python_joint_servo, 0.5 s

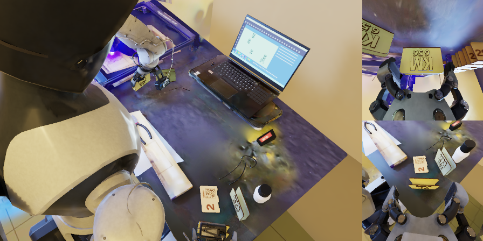R joints 2 43 -46 -125 -64 -27 -20, 186 -318 104, 63 59 -50, 69 -72 2, 119. L joints 150 54 -116 -92 13 -28 -55, 389 401 89, -7 40 -91, -98 -18 0, 112. Camera 6 -379 915, 37 46 -81, 78 -63 0
right.servo_j([0.030, 0.750, -0.806, -2.176, -1.108, -0.473, -0.346])
right.gripper.move(0.119)
left.servo_j([2.618, 0.947, -2.032, -1.614, 0.220, -0.489, -0.954])
left.gripper.move(0.112)

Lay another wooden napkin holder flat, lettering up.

right.servo_j([0.138, 0.712, -1.000, -1.960, -1.222, -0.439, -0.640])
right.gripper.move(0.120)
left.gripper.move(0.098)
